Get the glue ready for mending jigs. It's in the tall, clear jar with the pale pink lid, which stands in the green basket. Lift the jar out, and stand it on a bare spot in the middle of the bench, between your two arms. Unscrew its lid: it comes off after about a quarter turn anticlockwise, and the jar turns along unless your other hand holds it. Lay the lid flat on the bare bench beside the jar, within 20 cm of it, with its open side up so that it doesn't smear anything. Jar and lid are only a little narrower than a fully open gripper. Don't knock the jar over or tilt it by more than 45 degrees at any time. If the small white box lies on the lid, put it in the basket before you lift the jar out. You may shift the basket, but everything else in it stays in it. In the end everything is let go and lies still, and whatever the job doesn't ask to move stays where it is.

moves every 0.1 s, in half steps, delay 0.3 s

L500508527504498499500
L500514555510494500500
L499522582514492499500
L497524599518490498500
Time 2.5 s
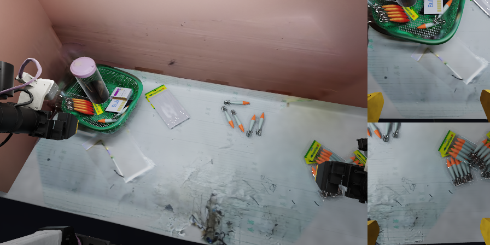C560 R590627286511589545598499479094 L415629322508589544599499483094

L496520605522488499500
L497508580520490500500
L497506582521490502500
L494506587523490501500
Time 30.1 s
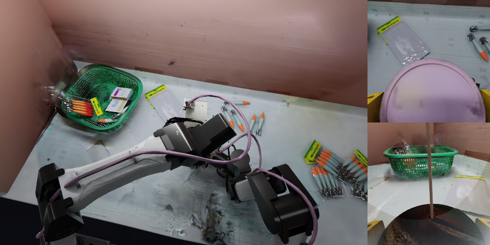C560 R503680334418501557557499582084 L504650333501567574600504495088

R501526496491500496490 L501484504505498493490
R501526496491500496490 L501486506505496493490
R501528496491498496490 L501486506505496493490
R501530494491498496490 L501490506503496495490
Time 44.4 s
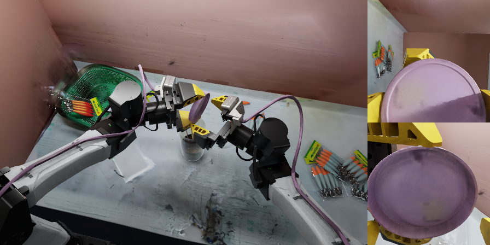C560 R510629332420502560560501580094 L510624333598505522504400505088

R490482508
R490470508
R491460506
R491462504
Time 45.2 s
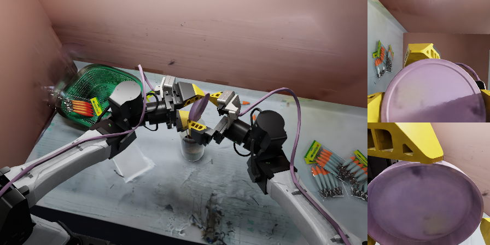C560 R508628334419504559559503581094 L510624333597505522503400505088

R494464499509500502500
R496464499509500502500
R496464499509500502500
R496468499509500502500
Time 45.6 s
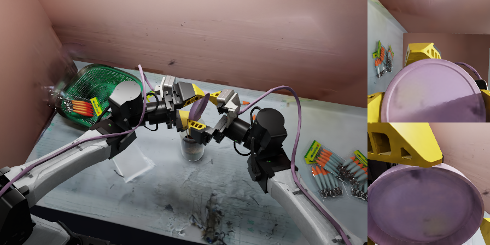C560 R508627334419505558559504581094 L510624333597504522503400505088

R496470499509500502500
R498472500509500502500
R498476500509500502500 L502506502
R502490500 L502506502
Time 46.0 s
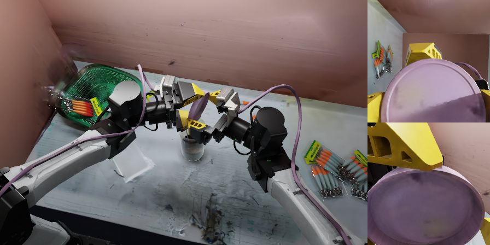C560 R508626334419505558558504581094 L510624333597504522503400505088

R500514502
R498526502493500497500
R499528504493500497500
R499528504493500497500
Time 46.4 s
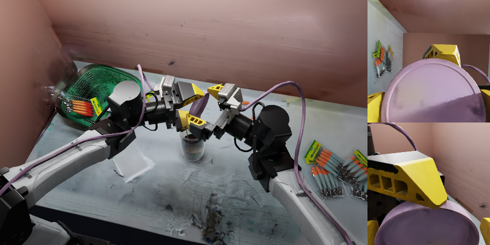C560 R507619333419500558558499581094 L510624333597505522503400505088

R498526502493500497500
R498526502493500497500
R499524504493500497500
R499520504
R499516504
R500512502
R500506500
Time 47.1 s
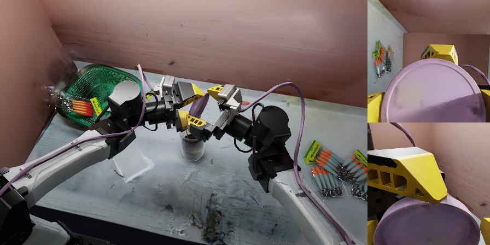C560 R507621333419501558558500581094 L510624333597505522503400506088

hold
hold
L500496500
L500496500
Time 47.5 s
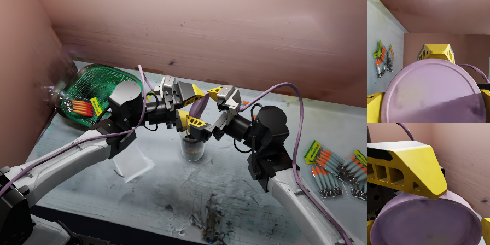C560 R507623334419502558558502581094 L510625333597505522504400506088

R500498500502500500460 L500496500
R500498500502500500460 L500496500
R502498502502500502460 L500496500
R502498502502500502460 L500496500
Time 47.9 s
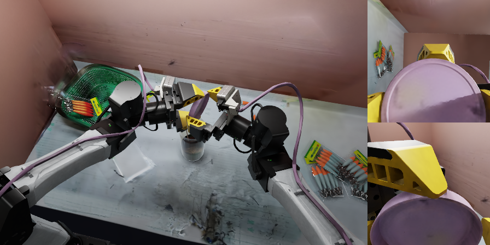C560 R507623334419503558558502581091 L510625333597505522504400506088

R502498502502500500460 L500496500
L500496500
L500496500
L500496500502500500514
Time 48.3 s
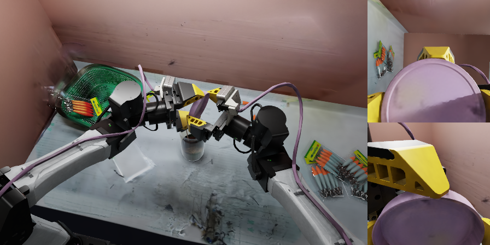C560 R507623334419503558558502581088 L510625333597505522504400506088

L500496500502500500508
L500496500502500500508
L500496500
R500496498 L500496500
R500496498
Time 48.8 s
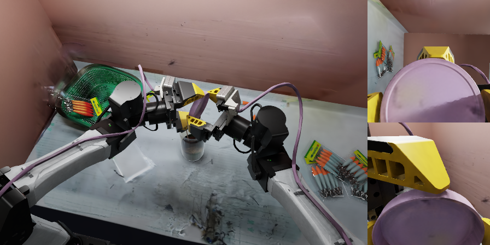C560 R507623334419503558558501581088 L510625333597505522504400505094

R522498479498502500490 L483498514
R545500462 L463498526
R552514448485508495490 L443498537500494500500
R551524444476514491490 L421492550502486498500
R530524449473514489490 L428492538502486498500
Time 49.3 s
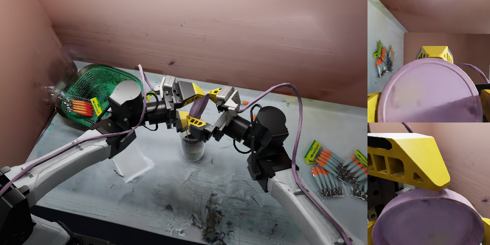C560 R508624333419503558558501581088 L510625333598505520504400505094

R524532448469516488490 L429492520502482498500
R526542449462520486490 L422492511502476500500
R521542457466518487490 L431492505502478500500
R524548450462520484490 L454492504502484498500
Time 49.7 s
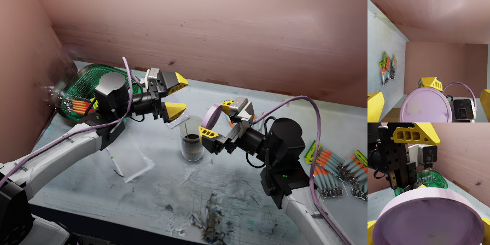C560 R516626326423511562563506577088 L499625343596506528504400506094

R527556445457522483490 L476502501500490500500
R531566436451526480490 L489512498498494500500
R535568433449528480490 L491510498498494500500
R535574437446528479490 L491510498498494500500
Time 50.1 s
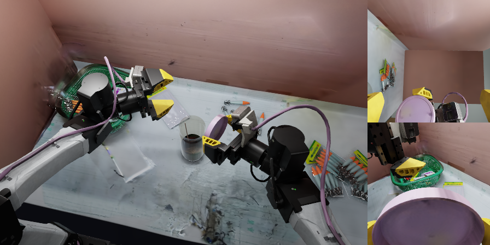C560 R519631320430525567571513570088 L491623344594504535502400504094

R536578441444530479490 L491510498498494500500
R532578448444532479490 L491504498
R527570453449532480490 L493494497
R523562466451532482490 L495490497
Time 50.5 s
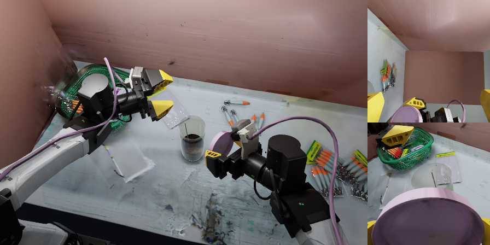C560 R523640312441547566580519557088 L491624344593505536503400505094

R522564477453534482490 L498496498
R517572484451534480490
R515574484451534480490 L500504502
R514570487453534482490 L500504502
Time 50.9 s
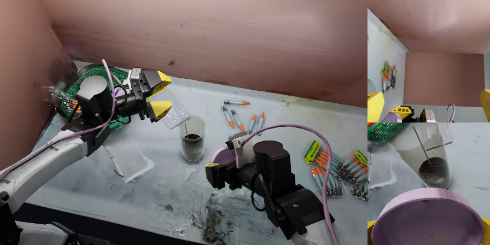C560 R525653306456568558588523541088 L490624343593504537503400505094

R514568489455534481490
R514566487455534481490
R512566487455534479490
R511566485453534480490
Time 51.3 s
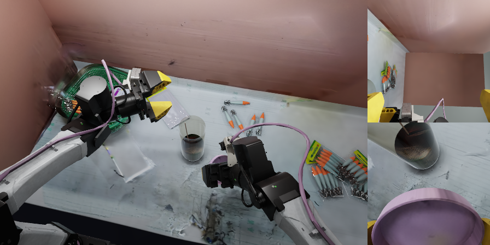C560 R526666305470585544595521523088 L490624343593504538503400505094

R513566483453534480490
R514566479452534478490
R513564477452532478490
R511540475466524483490
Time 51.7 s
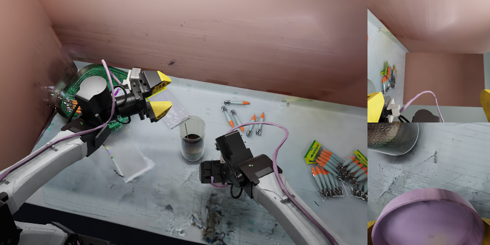C560 R527679305484595526599515506088 L490624343593504538503400505094

R511534475472520486490
R511526475479516488490
R508528482481514490490
R509530484483512489490
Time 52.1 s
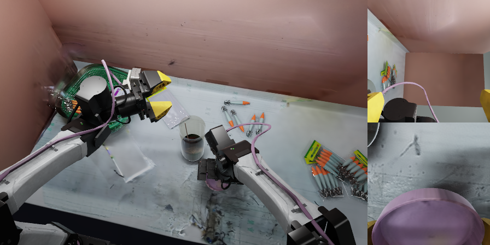C560 R527690305494599508599507491088 L490624343593504538503400505094

R507516484488508490490
R506510489492506493490
R504506491495504495490
R504512491495504495490
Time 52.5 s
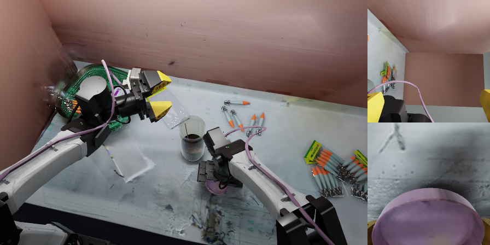C560 R528695304497600501599503486088 L490624343593504538503400505094

R506516489494504493490
R507520486492504493490
R507522484492504493490
R508518480492504493490
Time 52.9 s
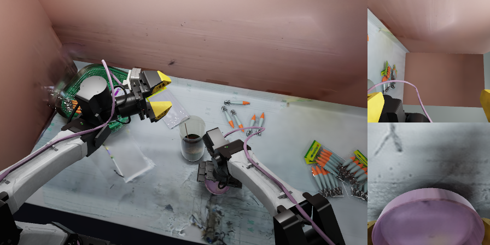C560 R528697304498600501599503485088 L490624343592504538503400505094

R510512479492504493490
R508506480492504493490
R508504482492502493490
R508504482492502493490
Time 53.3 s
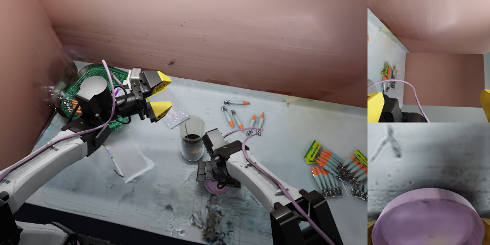C560 R527699305498600501599503485088 L490624343592505538503400505094

R508504480492502493490
R508504482492502493490
R507504484493502495490
R507504486493502495490
R506502490
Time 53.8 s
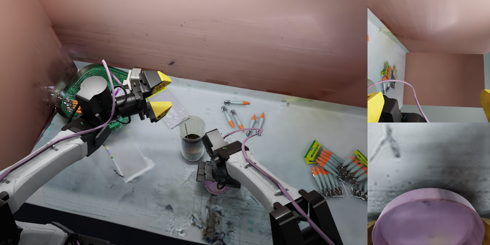C560 R527699305498600502599502484088 L490624343592505538503400505094

R503502495
hold
hold
hold
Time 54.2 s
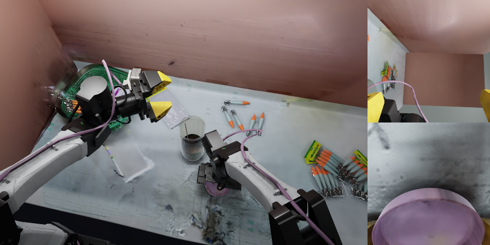C560 R528700303500600499599500483088 L490624343592505538503400505094

hold
R498500502500500502514
R498498502500500502508
R498500502500500502507
hold
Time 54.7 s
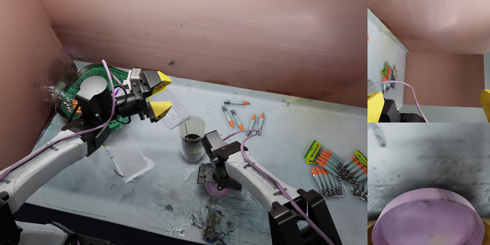C560 R528700302501600498599499483088 L490624343592505538503400505094

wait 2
R498470502
R498444502
R507402492510500500500
R516370480520500498500
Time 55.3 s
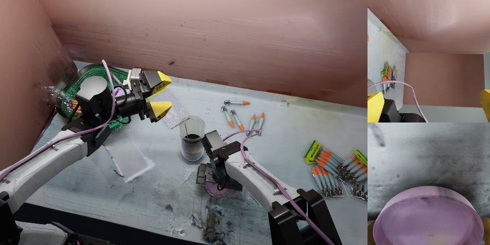C560 R529700302501600498599499483094 L490624343592505538503400505094

R530348461534500497500
R540340450543500493500
R548354438545500490500
R552368440542502487500
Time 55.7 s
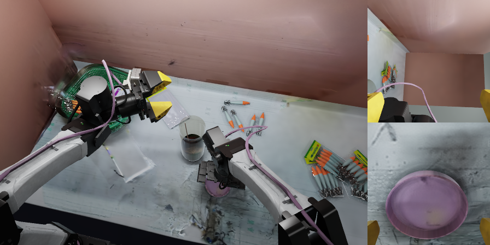C560 R529689301500600502599500483094 L490624343592505538503400505094

R542416458528502488500
R530456479516504490500
R521490491507504492500
R513500495503504495500
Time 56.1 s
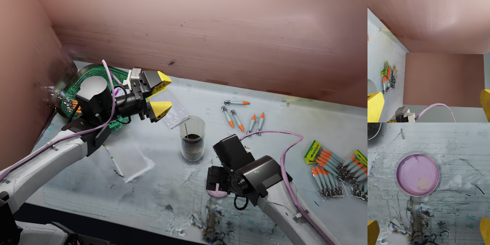C560 R534665293502597524599502485094 L490624343592505538503400505094

R510498498505502497500
R508496498505502497500
R506494501506502499500
R502488502506500501500
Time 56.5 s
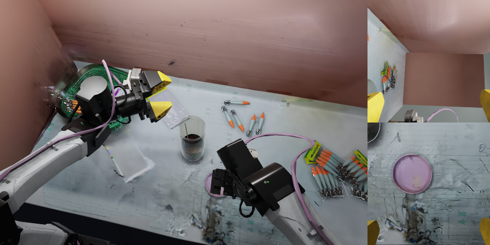C560 R536662291504596526599500484094 L490624343592505538503400505094

R498490502
R498492502
R497496503
R497500503
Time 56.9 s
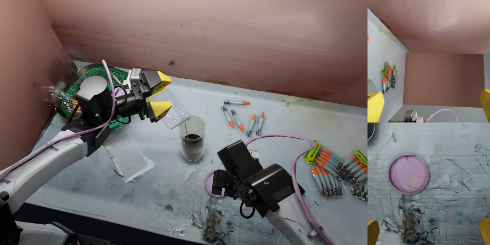C560 R537663291506596527599498483094 L490624343592505538503400505094

hold
hold
hold
hold
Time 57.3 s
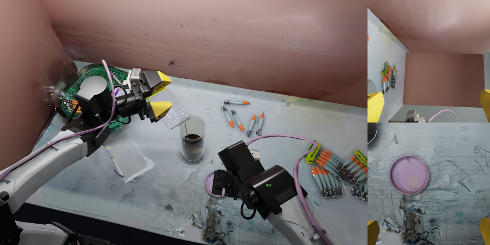C560 R537662291506596528599499484094 L490624343592505538503400505094

hold
hold
hold
hold
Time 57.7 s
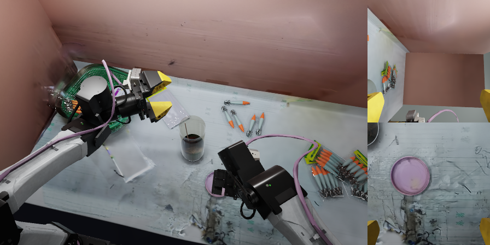C560 R537662291505596529599499484094 L490624343592505538503400505094

hold
hold
hold
hold
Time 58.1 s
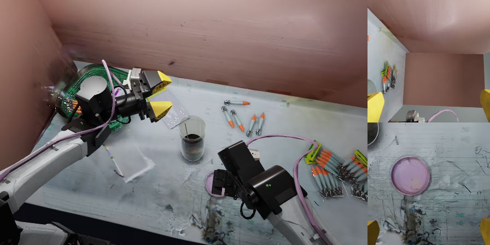C560 R537662291505596529599499484094 L490624343592504538503400505094

hold
hold
hold
hold
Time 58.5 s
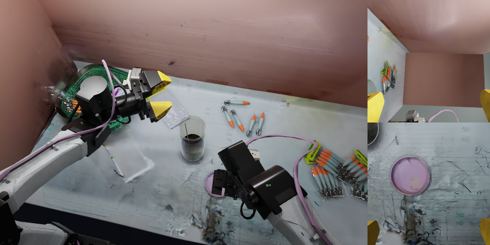C560 R537662291505596529599499484094 L490624343592504538503400505094

done
